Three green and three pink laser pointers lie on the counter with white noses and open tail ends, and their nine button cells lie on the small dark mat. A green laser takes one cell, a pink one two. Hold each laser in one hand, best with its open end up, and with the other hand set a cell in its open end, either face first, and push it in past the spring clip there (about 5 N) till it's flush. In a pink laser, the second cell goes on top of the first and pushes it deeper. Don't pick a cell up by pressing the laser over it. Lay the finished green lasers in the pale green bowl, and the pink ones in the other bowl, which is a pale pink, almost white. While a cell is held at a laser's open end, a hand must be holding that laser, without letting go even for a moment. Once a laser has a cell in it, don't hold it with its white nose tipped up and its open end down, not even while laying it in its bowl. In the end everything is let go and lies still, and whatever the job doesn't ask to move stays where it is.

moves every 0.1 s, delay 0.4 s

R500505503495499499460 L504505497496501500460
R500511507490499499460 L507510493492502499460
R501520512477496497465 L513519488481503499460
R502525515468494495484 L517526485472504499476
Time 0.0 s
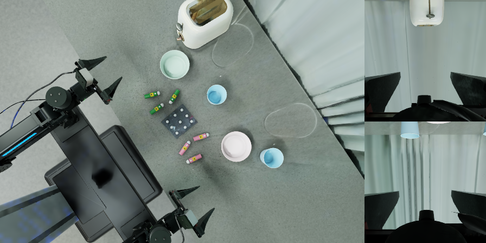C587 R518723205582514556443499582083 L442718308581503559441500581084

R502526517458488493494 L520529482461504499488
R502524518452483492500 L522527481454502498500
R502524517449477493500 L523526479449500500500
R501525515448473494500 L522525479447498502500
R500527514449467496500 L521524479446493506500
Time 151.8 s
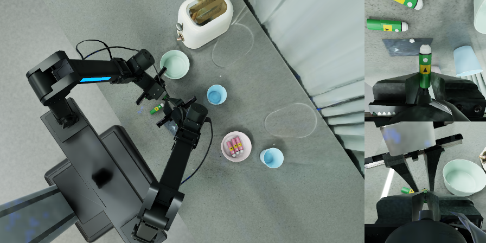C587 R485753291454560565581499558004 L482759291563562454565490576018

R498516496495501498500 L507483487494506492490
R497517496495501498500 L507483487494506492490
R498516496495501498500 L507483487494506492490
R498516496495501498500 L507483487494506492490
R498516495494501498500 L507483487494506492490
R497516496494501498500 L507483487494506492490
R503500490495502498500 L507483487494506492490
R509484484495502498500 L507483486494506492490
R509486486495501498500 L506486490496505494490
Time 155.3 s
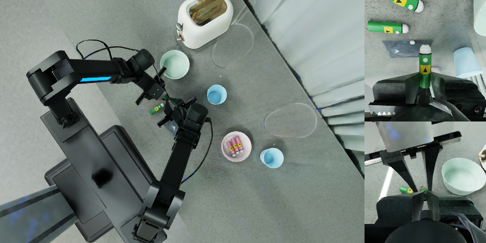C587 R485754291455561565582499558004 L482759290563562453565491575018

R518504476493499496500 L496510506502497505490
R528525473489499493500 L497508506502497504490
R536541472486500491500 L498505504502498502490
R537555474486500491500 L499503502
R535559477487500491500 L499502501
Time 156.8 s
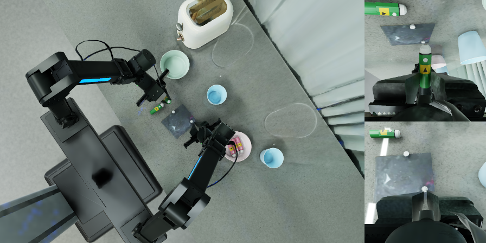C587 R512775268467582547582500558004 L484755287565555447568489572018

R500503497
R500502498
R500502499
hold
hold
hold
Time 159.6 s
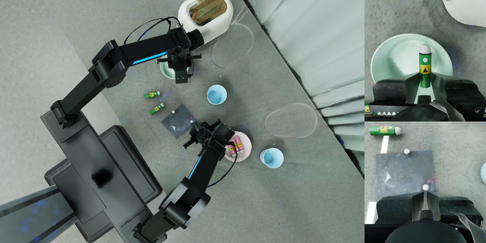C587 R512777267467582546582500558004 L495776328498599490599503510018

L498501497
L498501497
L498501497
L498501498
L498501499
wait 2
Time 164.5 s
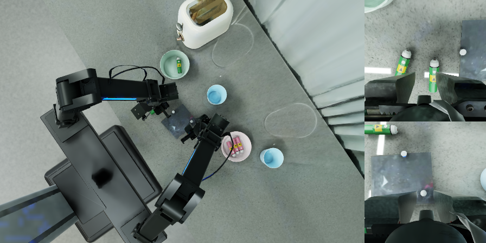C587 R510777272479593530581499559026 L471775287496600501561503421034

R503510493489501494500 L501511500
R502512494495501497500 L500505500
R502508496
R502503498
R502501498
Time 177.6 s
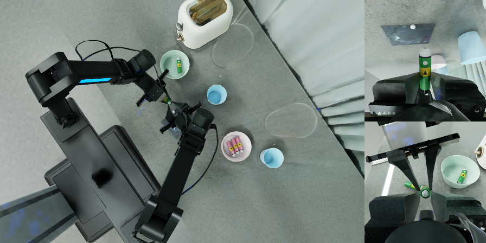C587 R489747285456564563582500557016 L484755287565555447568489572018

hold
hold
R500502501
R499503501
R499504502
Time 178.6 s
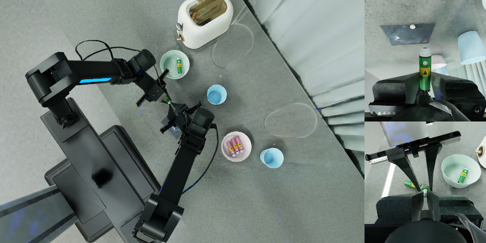C587 R489748285455564563582501558004 L484755287565555447568489572018

R490526508 L501497496
R489529507 L503493493497503496490
R490523503497501499500 L504488490495505494490
R492518499496501499500 L506484486494506493490
R493515497495501499500 L508481483493507491490
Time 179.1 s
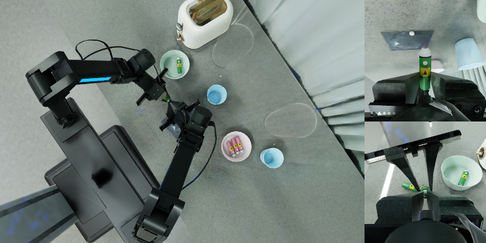C587 R487752289455561565581499558004 L483758290564561453565490575018

R494515497495501498500 L508481484493507491490
R494515497495501498500 L508481483493508491490
R494515497495501498500 L508481483493508491490
R494515497495500498500 L508481483493507491490
R494514497495500498500 L509480484493507491490
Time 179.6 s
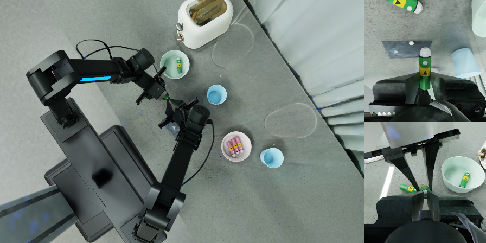C587 R486754290454560566582499558004 L482760292563563455564490576018

R494514497495501498500 L509480484493507490490
R494514497495501498500 L509480483493508490490
R494514497495500498500 L509480483493508490490
R494514497495500498500 L508481483493507491490
R494514497495500498500 L508481483493507491490
R501495490496500498500 L509480483493508491490
R507477483496500498500 L509480483493508491490
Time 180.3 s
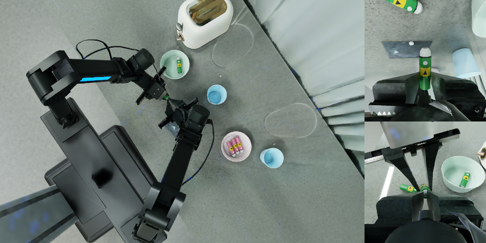C587 R486754290455560566582499558004 L482760292563564455564490576018

R506478486497500499500 L507483486494506492490
R501489493 L501494495498502497490
R498496497 L497504500
R499495498 L497505501
R499497500 L497505503
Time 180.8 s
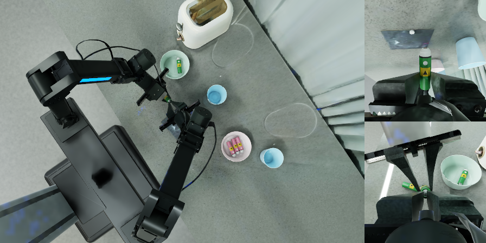C587 R489748286456563564582499557004 L485754288565554447568488572018

R498500502 L497506504502498503490
R497502504 L498506504502498503490
R497503504 L498505504502498502490
R498503504 L499504503
R498503504 L500502502
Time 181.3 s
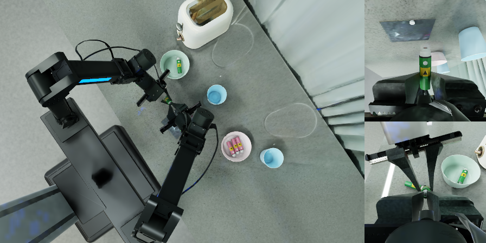C587 R489747285456564563582501557004 L484753287565553446569489572018

R495511507
R492519509
R490525510 L501498498
R488529508 L503493494497503497490
R490522505 L505488490495505495490
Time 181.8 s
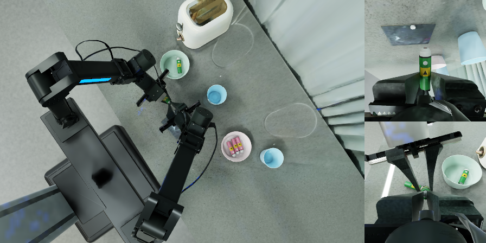C587 R488749287455563563582500558004 L484755288565556449567489573018

R492515501497501499500 L507483486494506492490
R494512498496501499500 L509479484493507490490
R494511498496500499500 L510479484493508490490
R494511498496500498500 L510479484493508490490
R494511498496500498500 L510479484493508490490
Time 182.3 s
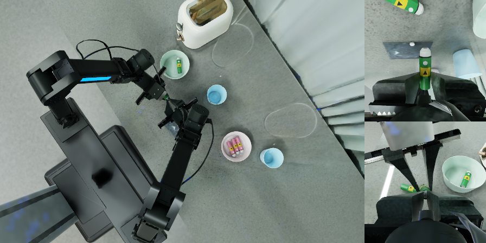C587 R486755290455561565582499558004 L481760292562564455564491576018

R495511498497500498500 L510479484493507490490
R495511498497500498500 L510478484493507490490
R502491491497500498500 L510478484493507490490
R509470484497500498500 L510479484493508489490
R511468482 L509482487494507491490
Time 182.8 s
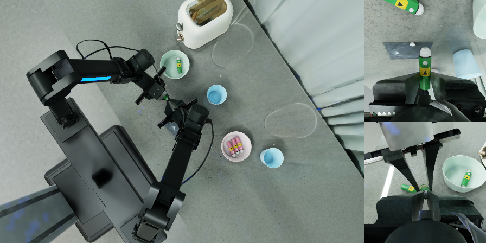C587 R486755290455561565582500557004 L481760292562564455564491576018

R508475485 L502494496498502497490
R509494483496499498500 L496506503502498503490
R513507478492500495500 L496508506502497504490
R513531478487500491500 L497508506502497504490
R511548480485500489500 L498505505502498502490
R505558487486500490500 L499503503
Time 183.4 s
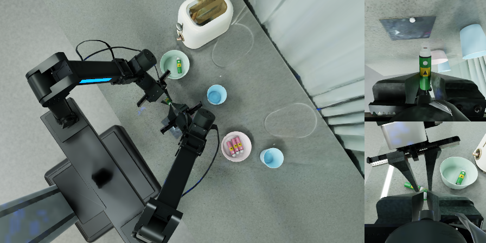C587 R490744283456564563582500557004 L485753286565552444570489571018

R501557492488500491500 L499502501
R499546500494500494500 L500501501
R499538504498500497500
R499526505
R498518504
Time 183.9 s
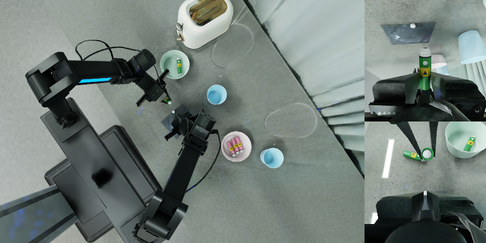C587 R494764276465581548582502557004 L484755287565555447568489572018

R499509502
R500505500
R500502499
R500502499
R500502498
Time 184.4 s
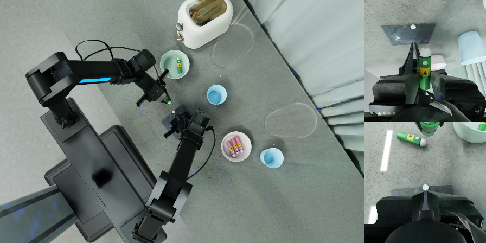C587 R493776278466582547581501558004 L484755287565555447568489572018

hold
hold
hold
hold
R501490498
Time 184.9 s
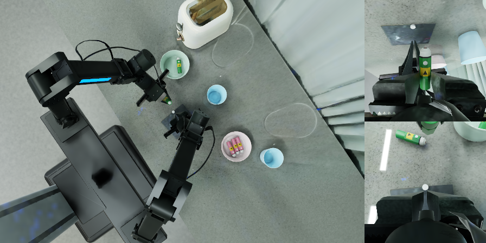C587 R493776277467582546582501558004 L484755287565555447568489572018

R503481496501500501500
R504461495504500503500
R504447495507499505500
R500442500510499507500
R497444504510499508500
R493454510511499509500
R491461514511499509500
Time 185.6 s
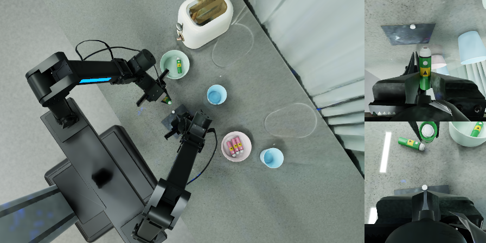C587 R495764276466579550582500557004 L484755287565555447568489572018

R488479518508499507500
R486490521506500504500
R487499517504500502500
R492503512
R498503506
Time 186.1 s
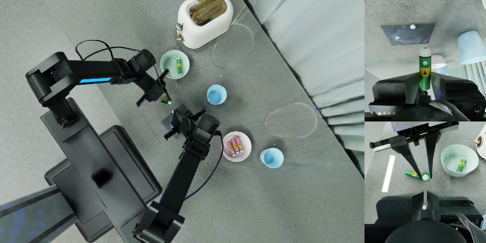C587 R492745280457567561582501557004 L484755287565555447568489572018

R499501503
R500498501
R500498501
hold
hold
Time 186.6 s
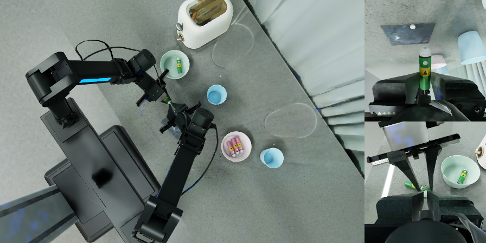C587 R489746285456564563582501557004 L484755287565555447568489572018

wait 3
R499501502
R498502503
R497504504
R498506503
R499506503
R499506503
R499505502
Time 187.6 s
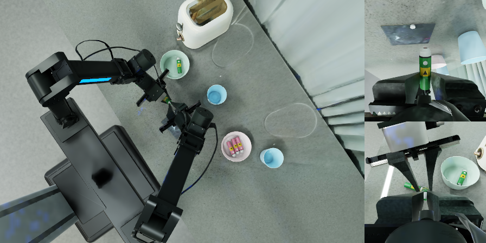C587 R488747286456564563582500557004 L484755287565555447568489572018

R499503500
R499503500 L500499497
R499503500 L500499497
R499503499 L500498498
R499503499 L500498498
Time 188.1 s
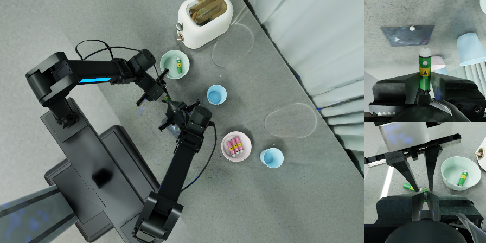C587 R488748287456563564582500557004 L484755288565556448568489573018

R499503499 L500499498
R499502499 L500499498
R500502499 L500499498
L500498498
L501498499
L501498499
L501498499
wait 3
R498507502
R496513504
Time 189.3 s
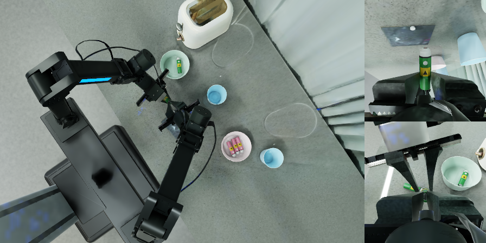C587 R487748287456563564582500557004 L484755288565556448568489573018

R494518505
R493521505 L501496497
R493523504 L502493494497503497490
R492525504497500498500 L504490491496504496490
R494521501496501498500 L506487489496505494490
R495516499496501498500 L507484487495506492490
R496513498496501498500 L508481485494506491490
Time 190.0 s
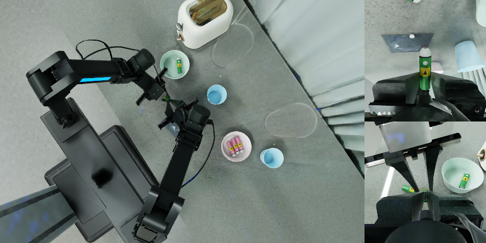C587 R486752290454560565582499558004 L482758291564561453565490575018

R496514498496501498500 L508481485494507491490
R496513498496501498500 L508481485494507491490
R496513498496501498500 L508481485494507491490
R496513498496501498500 L508481485494507491490
R496513498496501498500 L508481485494507491490
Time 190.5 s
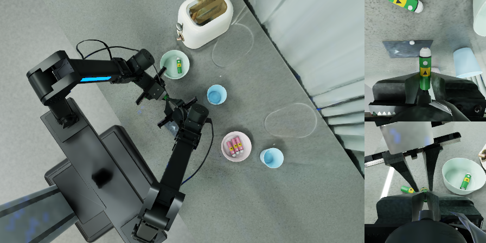C587 R485754291454560566582499558004 L482760291563563455564490576018

R504492490496501497500 L508481485494507491490
R511471483496501497500 L508481485494507491490
R513470480496500498500 L508483488495506492490
R511476485 L502496498
R512495482496500497500 L496509505502497505490
R517506479493500494500 L495513509504495506490
R515526480490500491500 L495514510504495507490
R511541483488499489500 L496512509504496506490
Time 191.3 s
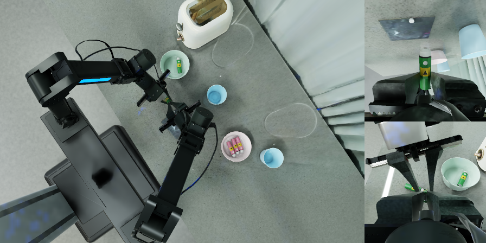C587 R488745285455564563582501558004 L485752285565550443571488570018

R506550491489499490500 L498509506503497504490
R502550497492499492500 L499505504502498502490
R500540504497499495500 L500502502
R499532508501500497500
R500519510503500498500
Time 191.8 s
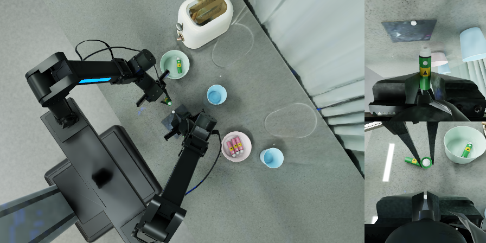C587 R494761275464580548582503557004 L484754287564554446569489572018

R500512510503500499500
R501503508503500499500
R502498507
R502494506
R501495505
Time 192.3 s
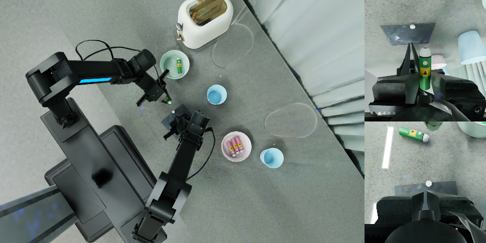C587 R492777276467583544582502558004 L484755287565555447568489572018

R502495505
R502495505
R501495504
R501496503
R501497502
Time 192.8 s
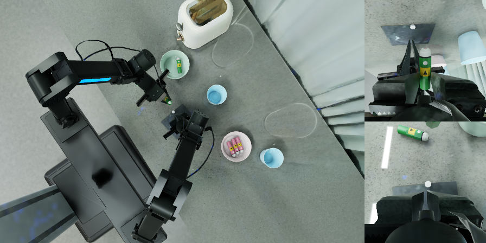C587 R492778276467583544582501558004 L484755287565555447568489572018

hold
hold
hold
hold
R501491498
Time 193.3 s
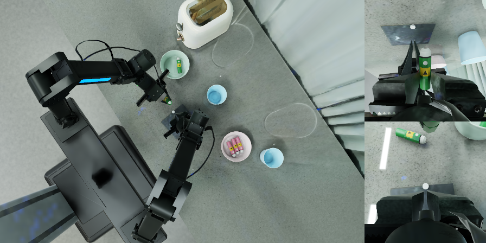C587 R493776277467583546582500558004 L484755287565555447568489572018

R503482496
R504463494501500501500
R504451493502500502500
R501447497503499503500
R498451501502499503500
R493461505501499503500
R490468509502500503500
R486485514
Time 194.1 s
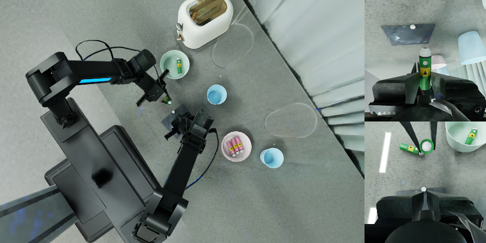C587 R495761276467581549582499557004 L484755287565555447568489572018

R485497518
R488506514
R493509510
R499507505
R501504503
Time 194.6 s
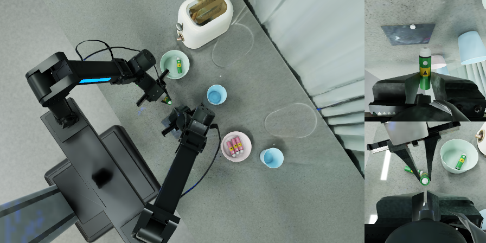C587 R491745282463577552582500558004 L484755287565555447568489572018

R501502501
hold
hold
hold
hold
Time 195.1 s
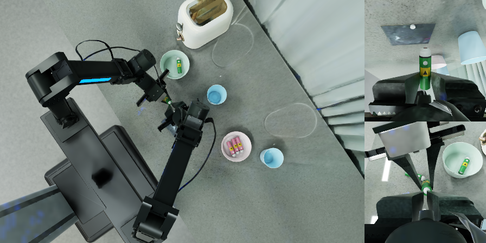C587 R489747284463577552582500557004 L484755287565555447568489572018

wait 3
R499502501
R499504502
R498505503
R498505502
R498504502
R499504502
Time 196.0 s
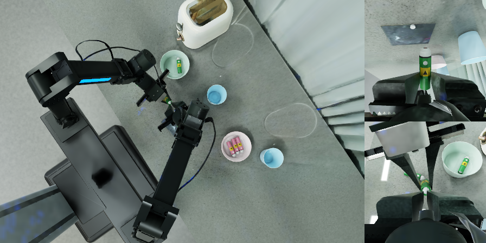C587 R489748285464578552582500557004 L484755287565555447568489572018

R496510504
R493515507
R491519508 L501498498
R489521508 L502494495497502497490
R490516504 L504490492496504495490
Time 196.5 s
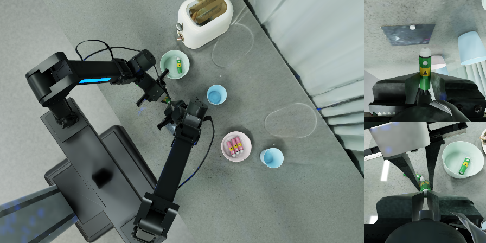C587 R488750286464577552582500557004 L484755288565557449568489573018

R492511501 L506487489495505494490
R493509499 L507484487494506492490
R493509499 L507484487494506492490
R494508499 L507484487494506492490
R494508498 L507484487494506492490
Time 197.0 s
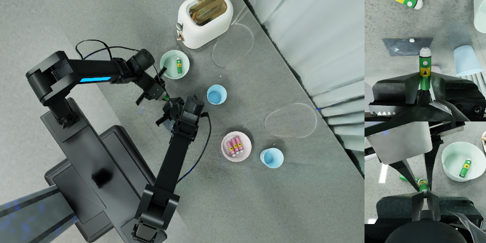C587 R487754290464576554583499556004 L482759291563562454565490576018

R493508498 L507484487494506492490
R493509499 L507484487494506492490
R501493491 L507484487494506492490
R508477483 L507484487494506492490
R510473480 L507486489495505493490
R509476484 L502496498
R510493482499498500500 L498506506502498504490
R513505478498498499500 L497508507503497504490
R511529478496499498500 L497508507503497504490
R508545482495499497500 L498506504502498502490
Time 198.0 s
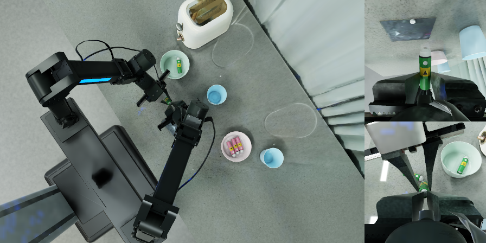C587 R490746284465578552583500556004 L485753286565551444570488571018

R504552491497499497500 L498504502
R503551497498499497500 L499502501
R500541504
R498534506
R497522506
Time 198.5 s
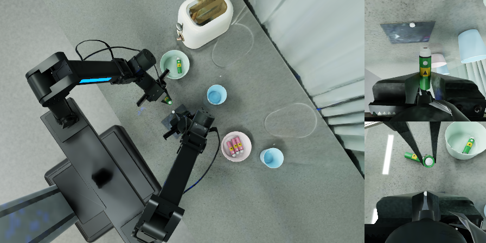C587 R494761275466582546582502557004 L484754287565554447568489572018

R498516504
R499507502
R500503501
hold
hold
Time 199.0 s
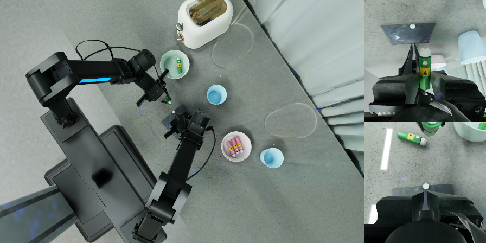C587 R493776277467582546582501558004 L484755287565555447568489572018

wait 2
R500500499500500500523 L500501509502500503490
R500500499500500500523 L499501517504500506490
R500500499500500500513 L500501533512505510490
L500502543519510514490
L499503550526517518490
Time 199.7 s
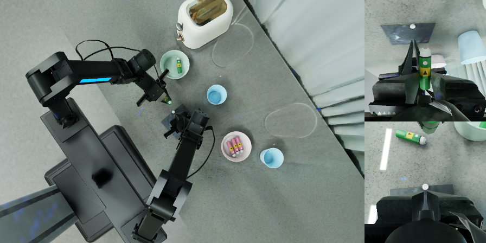C587 R493777277467582546582501558014 L484755288564556447568490572018

L499505549530523521490
L499506545529526522490
L499507540526527522490
L497511532521527522490
L497514526518526522490
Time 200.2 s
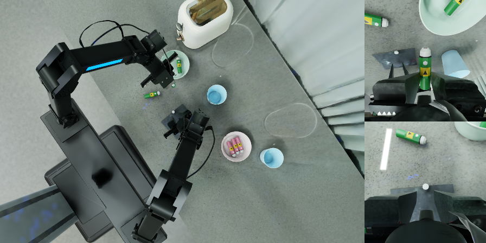C587 R493777277467582546582501558027 L488754311543582462582483555018

R498501505496500497500 L495523515513519518490
R496502509492500494500 L494529508508513514490
R493505510482500488500 L496534502504507508490
R492508507474501483500 L497536499501503503490
R495510500471501482500 L499532495
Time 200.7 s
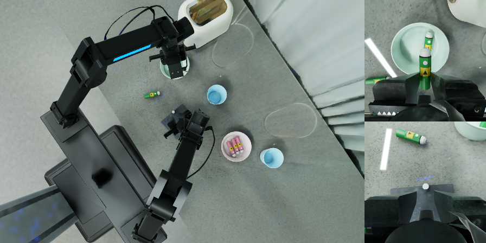C587 R493776278468583545582500558027 L491759328505599486599497516018

R498512493472501483500 L500528495
R502512489476502486500 L501520495
R502510489481502488500 L500515495
R501511491489501494500 L499507495
R501513493494501497500 L499503496
